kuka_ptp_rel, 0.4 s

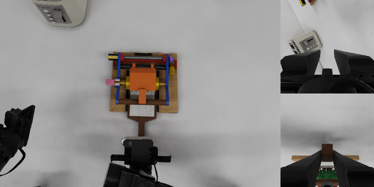R joints 76 101 63 -42 36 74, 177 -1 29, 59 -1 -81, 1 100 0, 20. L joints 8 39 41 -42 15 -60, 245 289 174, 77 -14 -62, -53 41 -74, 30. Camera 160 5 759, 24 0 -97, 2 -100 0

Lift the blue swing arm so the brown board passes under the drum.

R: PTP_REL {A1 -0.03, A2 0.09, A3 0.24, A4 -0.06, A5 -0.09, A6 -0.19}
R: GRIP(0.0)
L: GRIP(30.1)
